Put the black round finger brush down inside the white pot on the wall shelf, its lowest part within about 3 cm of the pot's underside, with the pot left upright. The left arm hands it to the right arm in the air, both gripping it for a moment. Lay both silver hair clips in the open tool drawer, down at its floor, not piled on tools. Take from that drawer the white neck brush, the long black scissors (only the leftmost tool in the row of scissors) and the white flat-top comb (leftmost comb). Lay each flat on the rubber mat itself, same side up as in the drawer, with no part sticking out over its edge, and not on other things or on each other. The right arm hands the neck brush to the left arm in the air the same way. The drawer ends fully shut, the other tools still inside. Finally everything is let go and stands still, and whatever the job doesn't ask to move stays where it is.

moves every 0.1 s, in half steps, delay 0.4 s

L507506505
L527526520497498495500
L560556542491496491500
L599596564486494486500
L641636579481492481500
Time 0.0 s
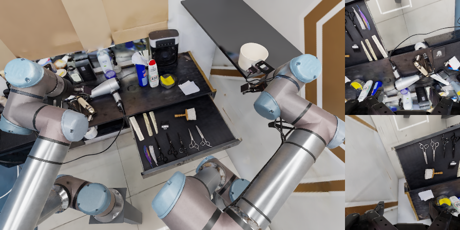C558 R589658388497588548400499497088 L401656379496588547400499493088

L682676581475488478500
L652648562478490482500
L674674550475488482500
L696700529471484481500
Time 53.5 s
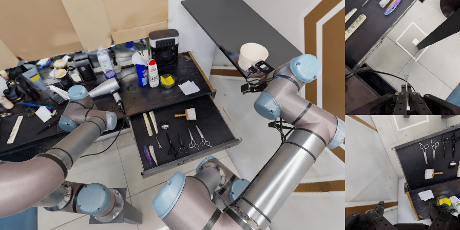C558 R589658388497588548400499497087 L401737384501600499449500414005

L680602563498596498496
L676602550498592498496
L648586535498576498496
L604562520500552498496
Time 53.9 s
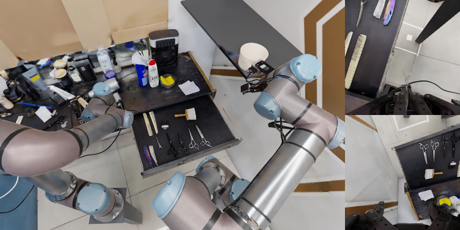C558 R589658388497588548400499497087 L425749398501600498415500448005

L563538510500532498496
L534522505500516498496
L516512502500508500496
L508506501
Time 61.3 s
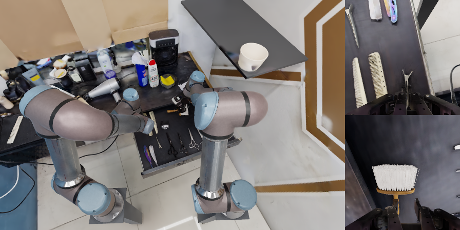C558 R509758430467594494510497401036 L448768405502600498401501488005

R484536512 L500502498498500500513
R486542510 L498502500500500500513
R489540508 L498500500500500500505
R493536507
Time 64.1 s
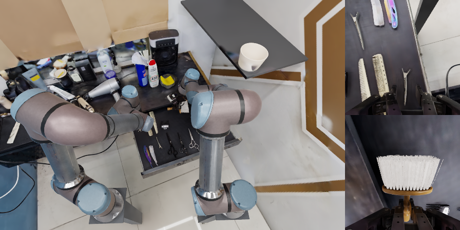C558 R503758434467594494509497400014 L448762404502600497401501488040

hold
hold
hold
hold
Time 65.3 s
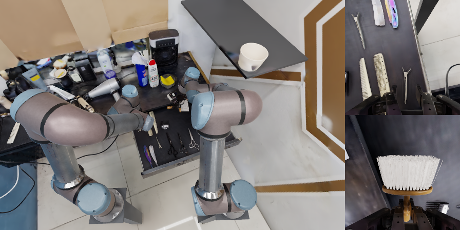C558 R503756435467594495510498400014 L448761405502600497401502488040

L488420476515548466500
L488408472522554463500
L487400470529560460500
L485392465535562459500
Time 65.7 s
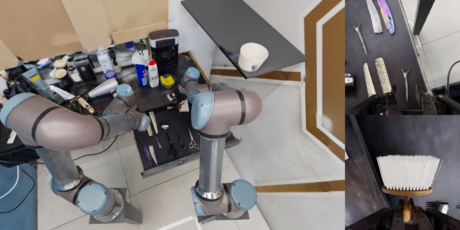C558 R503757435467594495510498400014 L448755403512599499401512500040

L486386461541566460500
L484382459547566461500
L485378455552568464500
L483378453556566466500
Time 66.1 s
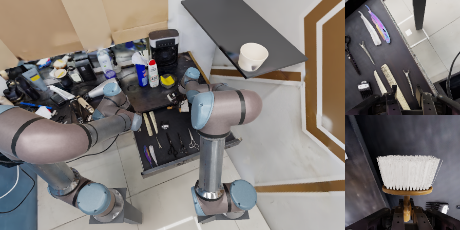C558 R503757435467594495510498400014 L447746400525597503405524521040

L483380451560564469500
L484384449561560471500
L486390449563556475500
L486396449562552479500
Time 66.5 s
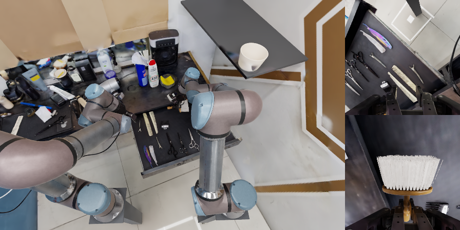C558 R503757435467594495510498400014 L445732396543590510420532551040

L487406451559546483500
L489416456555540486500
L490430460548534489500
L493444468540526492500
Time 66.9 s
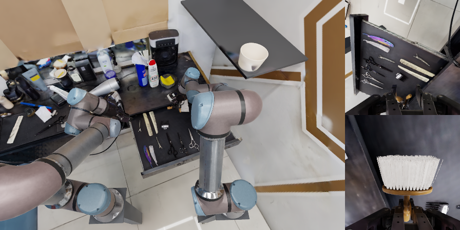C558 R503757435467594494510498400014 L443716389559579519443523579040

L496460475529518494500
L497476483519512497500
L498486489511506498500
L499494496506504499500
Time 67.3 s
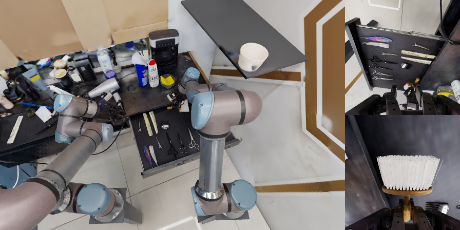C558 R503757435467594494510498400014 L442707384566571525456509590040

L498498498
hold
R474480488500496500490
R411428450500486500490
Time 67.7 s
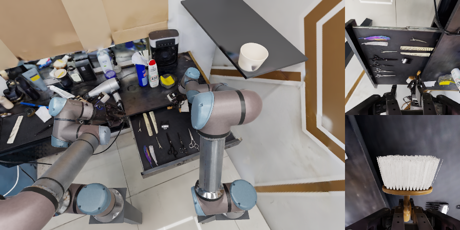C558 R503757435467594494510498400014 L442703382569567528462501592040

R328358386502474500490
R341366392502476500490
R294318330504466503490
R344358362502474502490
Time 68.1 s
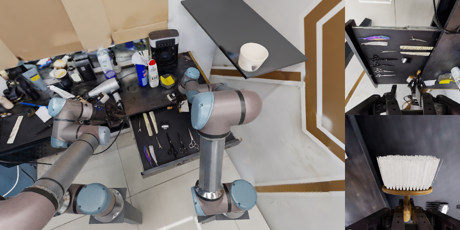C558 R502756434467594494510497401014 L441703382569567528463500593040

R322326308504468503490
R368368348502476502490
R365354319502472502490
R388372335502476502490
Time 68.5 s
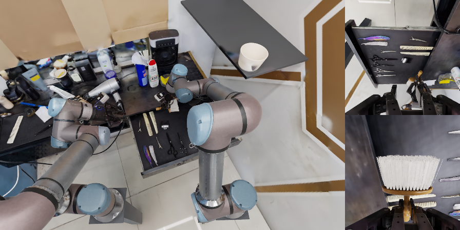C558 R482740421467594491521498402014 L441703382569567528463500593040

R419404374502482502490
R449436415502488502490
R473464451
R488482476
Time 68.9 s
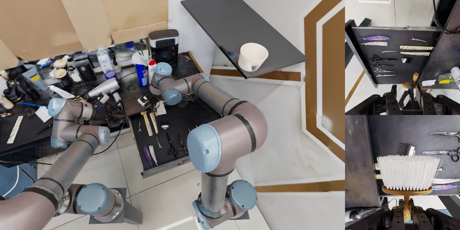C558 R462720399468594488533499406014 L441703382569567528463500593040

R494492489
R497496493
hold
hold
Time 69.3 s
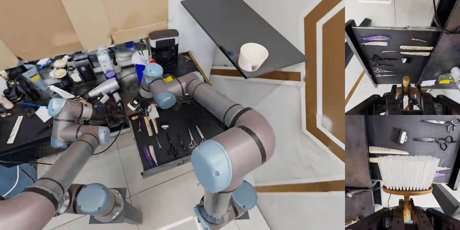C558 R456713389468594487538500407014 L441703382569567528463500593040

hold
hold
hold
hold
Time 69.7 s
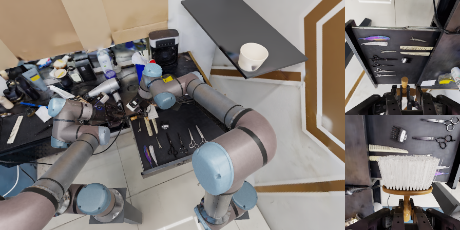C558 R456712388467594487538501408014 L441703382569567528463500593040

hold
L508506503
L517516507
L525522510
L529530511
L533532511
L533534511
L535534512
L529530511
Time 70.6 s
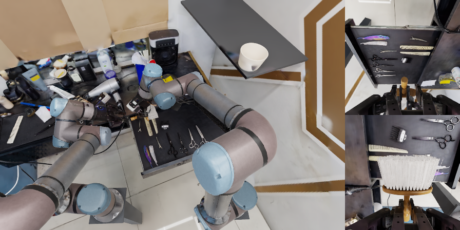C558 R456712388468594487538500407014 L443704383569567528463500593040

L525526508
L521522507
L514516504498500500460
L510510504498500500460
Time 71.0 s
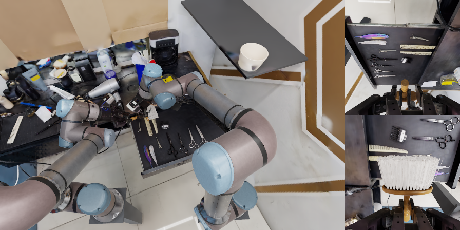C558 R456712388468594487538500407014 L447708384569567528463500593040

L504506501498500500460
hold
L500502500500500500472
L500502500500500500484
